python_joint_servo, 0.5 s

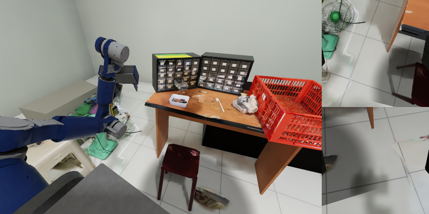R joints -103 79 102 -102 23 44 -12, 567 -391 -266, 74 0 -68, -1 -100 -1, 86. L joints -142 -79 97 -114 6 132 -24, 566 543 164, 53 30 -79, 49 -87 0, 86. Torso joints 323. Base. Head 33 34. Camera 101 28 487, 70 46 -55, 55 -84 0
right.servo_j([-1.798, 1.379, 1.779, -1.780, 0.399, 0.776, -0.212])
right.gripper.move(0.086)
left.servo_j([-2.484, -1.375, 1.699, -1.993, 0.101, 2.312, -0.417])
left.gripper.move(0.086)
torso.move(0.323)
base.move(0.000, 0.000, 0.000)
head.move(0.571, 0.592)

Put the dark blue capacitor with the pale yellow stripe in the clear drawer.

base.move(0.024, 0.003, -0.031)
head.move(0.570, 0.592)
